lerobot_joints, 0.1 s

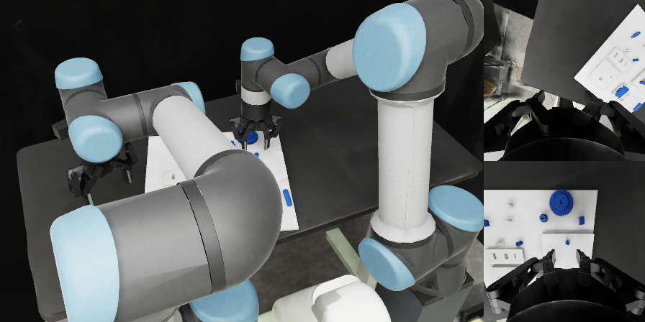R joints -171 -75 115 -129 -90 29, 477 -36 83, -1 0 -100, -33 -94 0, 46. L joints -182 -109 126 -108 -90 -22, 341 370 208, 0 0 -100, 34 -94 0, 85. Camera -441 413 974, 67 -30 -68, -41 -91 0
{"right_j1.pos": -170.6, "right_j2.pos": -75.3, "right_j3.pos": 115.3, "right_j4.pos": -129.3, "right_j5.pos": -89.8, "right_j6.pos": 28.6, "right_grip.pos": 54, "left_j1.pos": -182.2, "left_j2.pos": -108.7, "left_j3.pos": 126.3, "left_j4.pos": -107.7, "left_j5.pos": -90.1, "left_j6.pos": -22.1, "left_grip.pos": 100}

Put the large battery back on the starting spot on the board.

{"right_j1.pos": -168.6, "right_j2.pos": -77.9, "right_j3.pos": 115.3, "right_j4.pos": -127.3, "right_j5.pos": -89.6, "right_j6.pos": 30.6, "right_grip.pos": 54, "left_j1.pos": -182.2, "left_j2.pos": -108.7, "left_j3.pos": 126.3, "left_j4.pos": -107.7, "left_j5.pos": -90.1, "left_j6.pos": -22.1, "left_grip.pos": 100}
